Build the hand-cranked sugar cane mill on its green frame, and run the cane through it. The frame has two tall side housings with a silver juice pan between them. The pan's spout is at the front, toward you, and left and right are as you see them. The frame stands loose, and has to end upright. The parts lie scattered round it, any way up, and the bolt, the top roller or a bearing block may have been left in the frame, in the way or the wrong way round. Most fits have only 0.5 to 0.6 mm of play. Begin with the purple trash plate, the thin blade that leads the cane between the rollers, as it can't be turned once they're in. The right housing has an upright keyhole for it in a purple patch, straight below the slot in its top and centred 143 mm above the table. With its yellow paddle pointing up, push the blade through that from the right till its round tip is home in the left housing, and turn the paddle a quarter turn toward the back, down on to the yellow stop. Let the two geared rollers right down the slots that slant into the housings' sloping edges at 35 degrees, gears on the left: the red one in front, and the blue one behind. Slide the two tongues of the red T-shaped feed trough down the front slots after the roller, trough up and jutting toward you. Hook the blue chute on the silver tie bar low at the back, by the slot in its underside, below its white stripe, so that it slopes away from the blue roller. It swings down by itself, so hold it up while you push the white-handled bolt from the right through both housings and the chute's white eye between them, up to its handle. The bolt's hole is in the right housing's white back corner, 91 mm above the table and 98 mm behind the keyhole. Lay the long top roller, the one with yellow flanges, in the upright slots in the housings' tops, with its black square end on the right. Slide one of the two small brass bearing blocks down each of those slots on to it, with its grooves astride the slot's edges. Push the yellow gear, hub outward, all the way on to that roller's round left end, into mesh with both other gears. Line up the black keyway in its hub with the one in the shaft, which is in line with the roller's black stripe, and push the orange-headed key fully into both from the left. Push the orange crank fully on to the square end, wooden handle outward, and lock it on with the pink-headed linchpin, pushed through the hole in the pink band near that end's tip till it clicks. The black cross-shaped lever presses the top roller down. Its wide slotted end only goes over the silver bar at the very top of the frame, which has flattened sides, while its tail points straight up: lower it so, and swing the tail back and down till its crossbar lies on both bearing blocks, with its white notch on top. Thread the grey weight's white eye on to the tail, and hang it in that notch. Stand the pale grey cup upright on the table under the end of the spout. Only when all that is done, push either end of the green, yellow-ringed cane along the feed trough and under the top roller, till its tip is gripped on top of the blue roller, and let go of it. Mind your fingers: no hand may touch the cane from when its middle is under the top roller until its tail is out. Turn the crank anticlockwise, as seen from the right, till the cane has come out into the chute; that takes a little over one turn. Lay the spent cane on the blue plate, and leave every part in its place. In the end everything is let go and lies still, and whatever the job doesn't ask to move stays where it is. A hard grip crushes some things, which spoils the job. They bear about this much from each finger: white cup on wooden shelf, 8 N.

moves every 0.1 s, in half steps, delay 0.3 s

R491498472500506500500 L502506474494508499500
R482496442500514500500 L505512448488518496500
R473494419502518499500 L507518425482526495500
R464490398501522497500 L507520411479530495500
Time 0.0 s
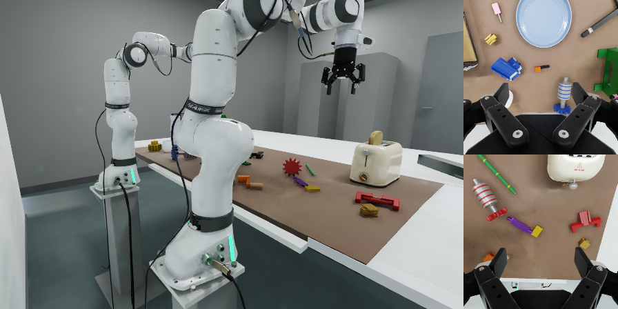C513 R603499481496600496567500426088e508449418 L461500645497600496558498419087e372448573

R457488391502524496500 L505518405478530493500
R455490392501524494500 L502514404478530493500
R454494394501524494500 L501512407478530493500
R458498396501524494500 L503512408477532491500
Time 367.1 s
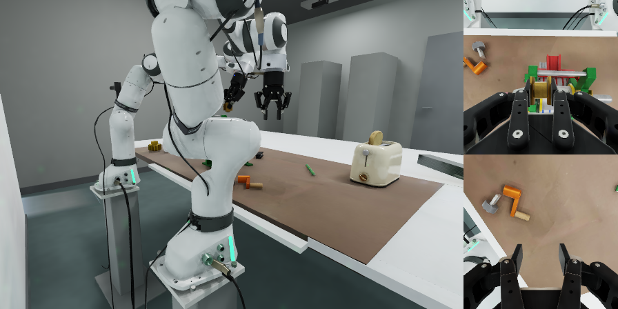C513 R539520475501600499597500524051e485452369 L494510545461587471436497577028e406463572

L518524502
L517526503
L514530503
L512532504
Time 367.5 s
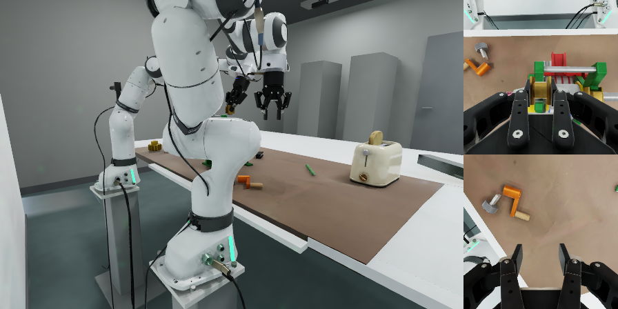C513 R539520475501600499597500524051e485452369 L497513543460586469438499578028e409466573

L511528505
L509522506
L508516509
L508514509
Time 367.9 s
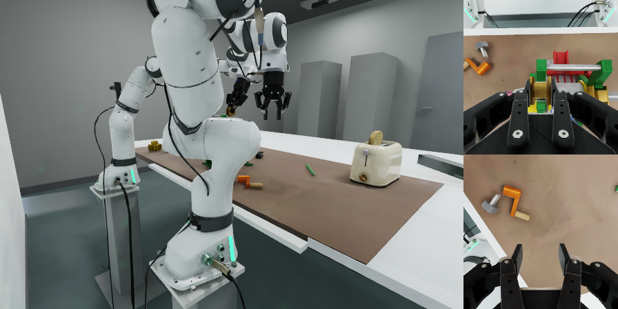C513 R539520475501600499597500524051e485452369 L498515543460586469438500578028e409466573

L508512509
L508512509
L507510510
L504506509
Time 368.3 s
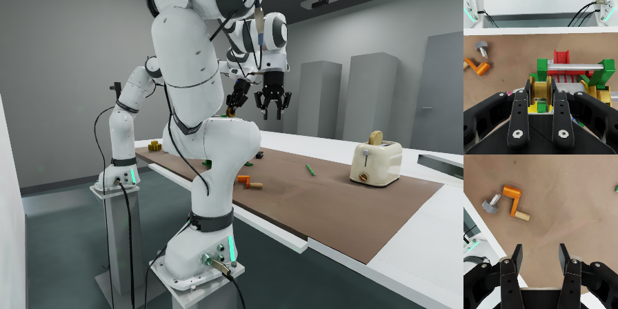C513 R539520475501600499597500524051e485452369 L498516542460586469438500578028e409466573

L500504507
hold
hold
hold
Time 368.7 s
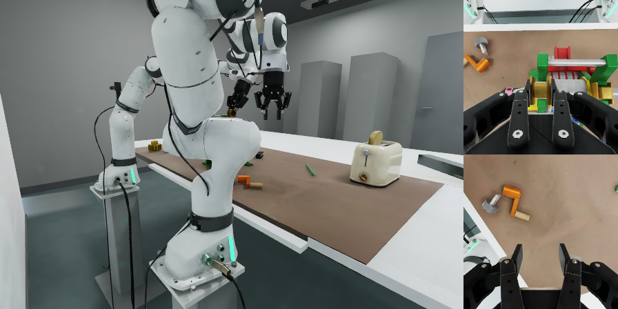C513 R539520475501600499597500524051e485452369 L499518543462587469438500578028e409466573

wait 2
L500502500498502501490
L500506500
L500510500
L500514500497500502490
L500516500
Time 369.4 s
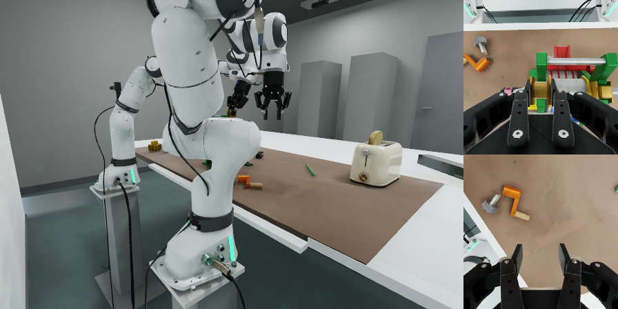C513 R539520475501600499597500524051e485452369 L499518544462587470438500578028e408466574

L500516500495500503490
L502510499
L502506496
L504502495
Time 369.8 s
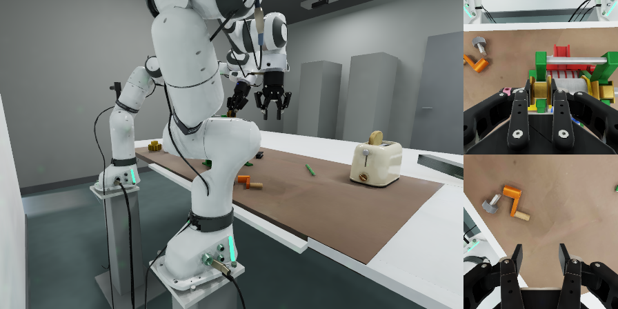C513 R539520475501600499597500524051e485452369 L498519544461587470438500579028e408466574

L504502495
L504502495
L504502495
L504502495
L504500495
L504498495
L504496495
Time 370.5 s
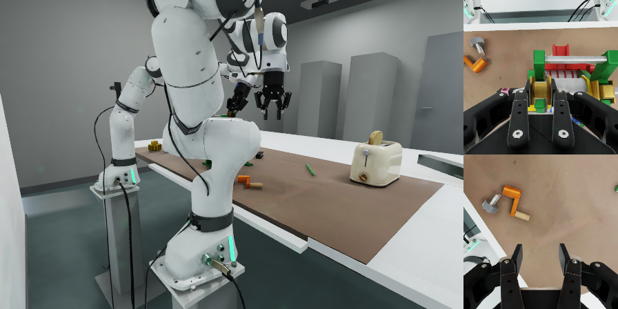C513 R539520475501600499597500524051e485452369 L498520544460587470439500579028e408466574

L504494495
L504494495
L501494494
L499496496
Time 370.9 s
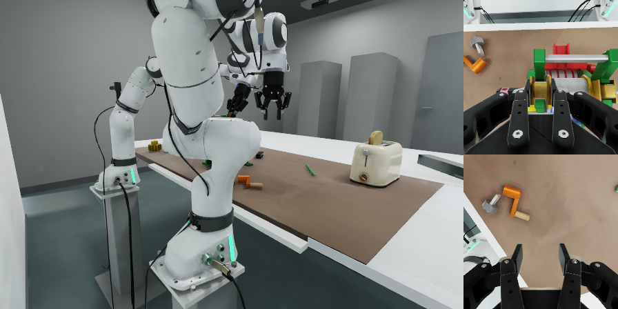C513 R539520475501600499597500524051e485452369 L498521544460586469439500579028e409466574

L498498497
hold
hold
hold
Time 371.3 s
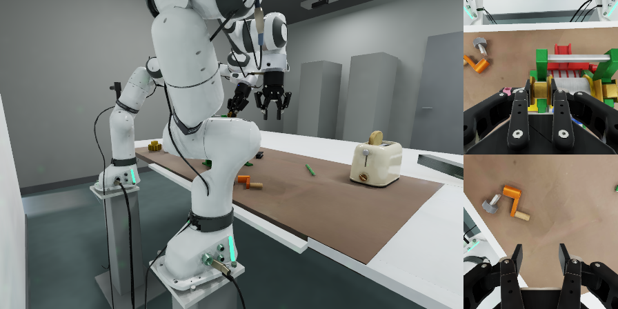C513 R539520475501600499597500524051e485452369 L499521544460586468439501579028e409466574

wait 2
L497506499
L497512499
L497512499
L497518499
L497522499
L497522499
L498524501
L500526500
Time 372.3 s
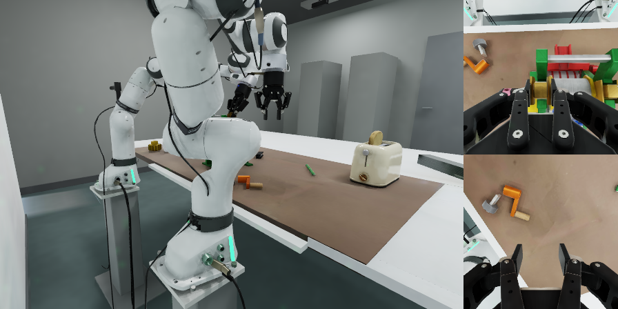C513 R539520475501600499597500524051e485452369 L499521544459585467439501579028e410467575

L498526501
L498522501
L497518499
L497516499
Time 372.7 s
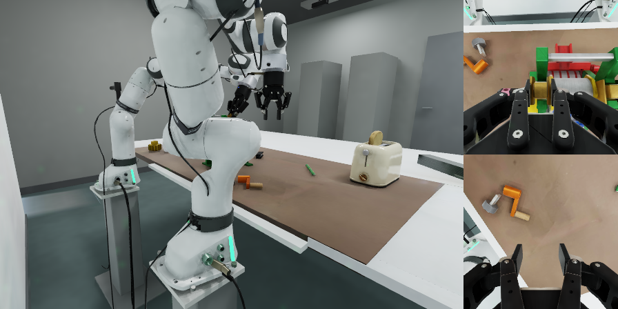C513 R539520475501600499597500524051e485452369 L499523544459585467438501579028e410467575

L497516499
L497514499
L499514498
L499508498
hold
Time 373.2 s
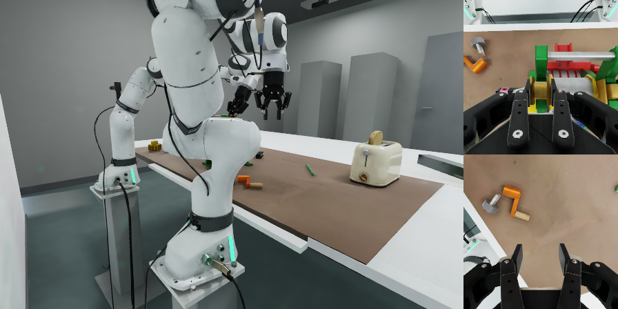C513 R539520475501600499597500524051e485452369 L499524544459585467438500579028e410467575

hold
L499496498
L499496498
L499496498
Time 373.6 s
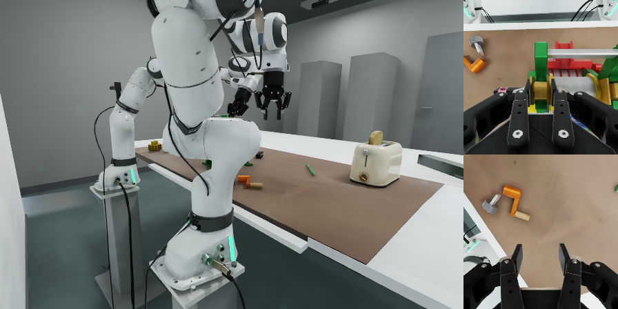C513 R539520475501600499597500524051e485452369 L499526544459585467438501579028e410467575

L499496498
hold
hold
hold
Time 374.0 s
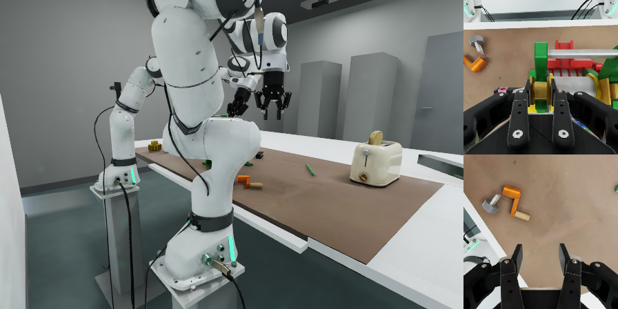C513 R539520475501600499597500524051e485452369 L499526544460586468438501579028e409466575

L499496498498500501526
L499496498498500501526
L499496498498500501526
L499498503498500501518
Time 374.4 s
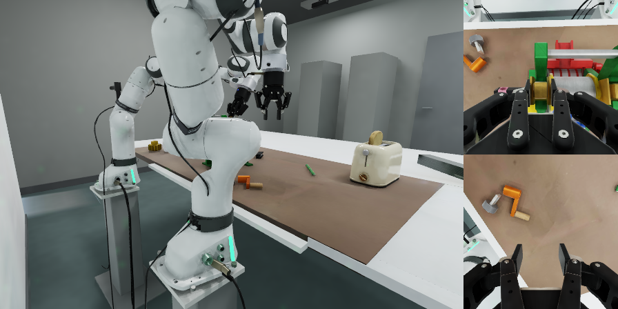C513 R539520475501600499597500524051e485452369 L499526544460586468438501579028e408466575

L501502509499498503505
L501506512
L501506512
L500506507
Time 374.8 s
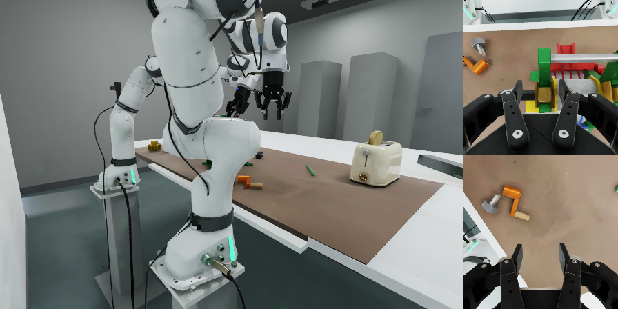C513 R539520475501600499597500524051e485452369 L498525542460586468439502579054e408465574

L499504503
hold
L502504496
L503502498
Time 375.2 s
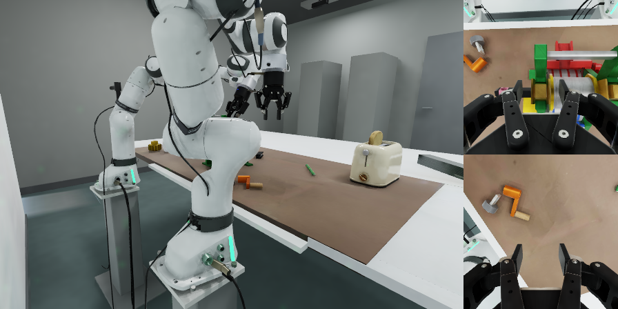C513 R539520475501600499597500524051e485452369 L498525544460586468438501579054e408465575

L513480505
L523456513
L528438527503494501500
L530432537507488500500
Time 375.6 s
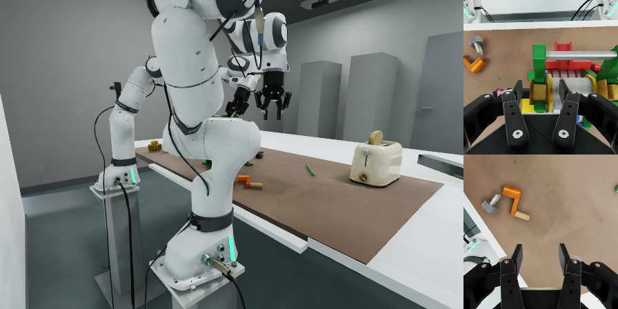C513 R539520475501600499597500524051e485452369 L498526544459585467438501579054e409466575

L511452548518474502500
L494474555525464505500
L473490560532458507500
L455496565535454508500
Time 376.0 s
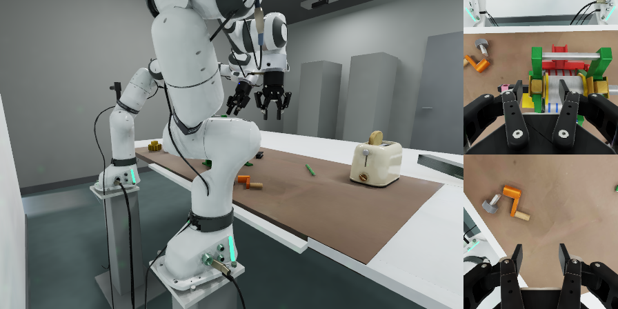C513 R539520475501600499597500524051e485452369 L500517548460585465436501577054e411468576

L443496568536452507500
L437496570538450506500
L434498567538448506521
L432500564537446504521
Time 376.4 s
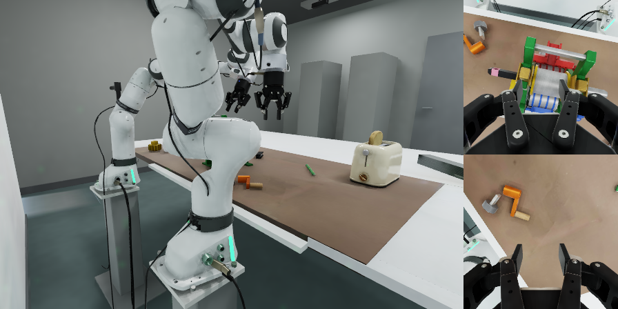C513 R539520475501600499597500524051e485452369 L499515554462586466424492565054e410468577

L433502561535446505519
L433504561532446505506
L433504561532444505500
L434504560531444503500
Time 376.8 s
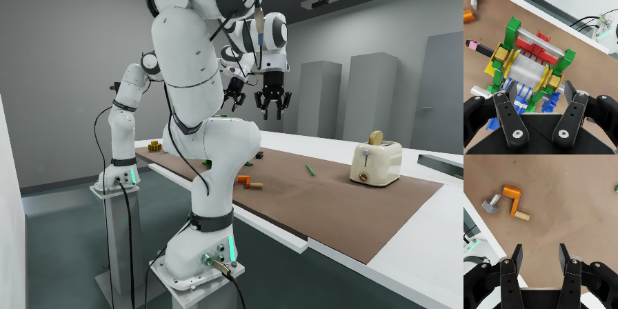C513 R539520475501600499597500524051e485452369 L492513565465589471411479541071e399459576

L434504560531444503500
L436502559528444502500
L436502559528444502500
L436502559528444502500
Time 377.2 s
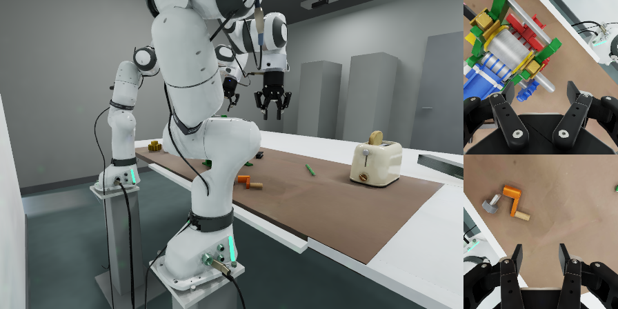C513 R539520475501600499597500524051e485452369 L484513574468591475405471514074e390454573

L436504559527444501500
L434504560527444501500
L434504560529444500500
L433504561529442500500
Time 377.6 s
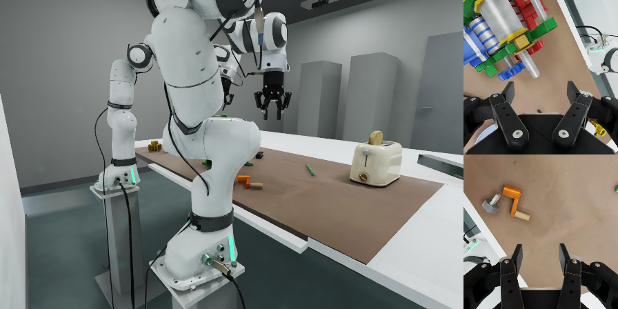C513 R539520475501600499597500524051e485452369 L477513582470593478407467485074e383451571

L433504561530442501500
L433504561528444502500
L432504564528444502500
L433504565528444502500
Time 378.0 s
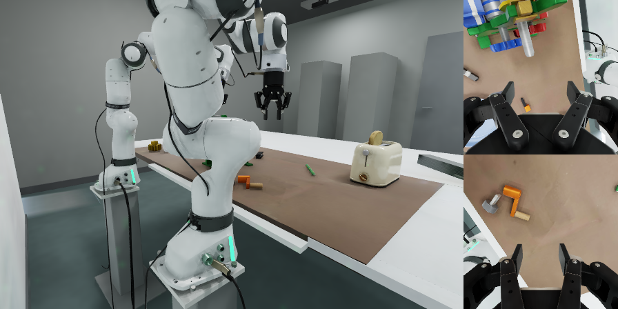C513 R539520475501600499597500524051e485452369 L471512590473594479414467461074e377449568

L432506566530444501500
L430506568530444501500
L428506569530444501500
L425506568531444503500
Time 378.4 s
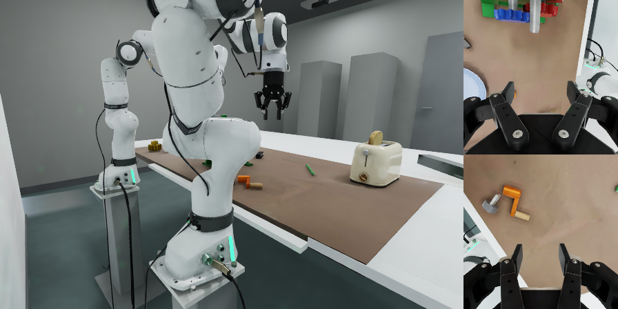C513 R539520475501600499597500524051e485452369 L464512598476595480429469437074e371447565

L424506569531446503500
L422508570531446503500
L422508570529446504500
L419508570529444504500
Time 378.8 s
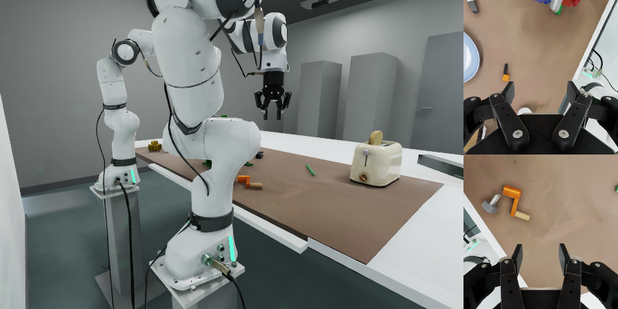C513 R539520475501600499597500524051e485452369 L457512606479596481451473417074e367446562

L419510570529444504500
L418510568529444504500
L417510567529444504500
L416510565528444505500
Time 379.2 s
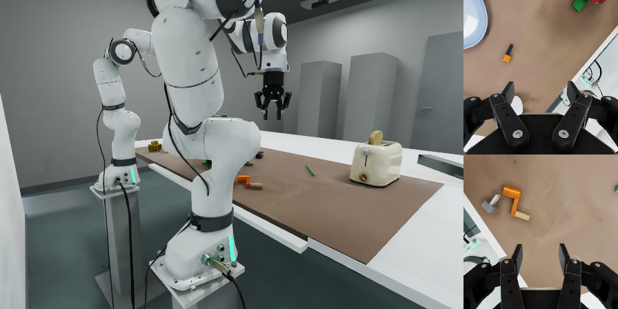C513 R539520475501600499597500524051e485452369 L448513615482597483479480404074e363446559

L415512563528444505500
L415514563528444505500
L414516562528444505500
L411516561527444504500
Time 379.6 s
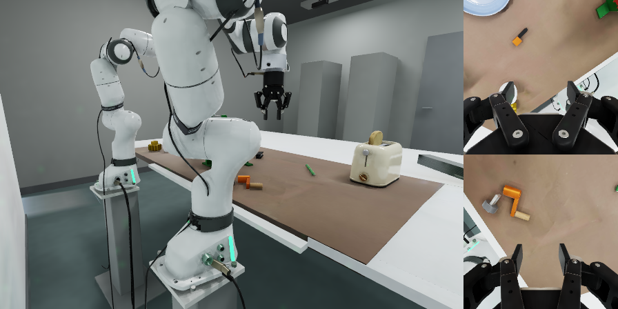C513 R539520475501600499597500524051e485452369 L441514623485598485504485401074e360446556

L409516558525444505500
L408518556525444505500
L405520553525444505500
L404522551524446503500
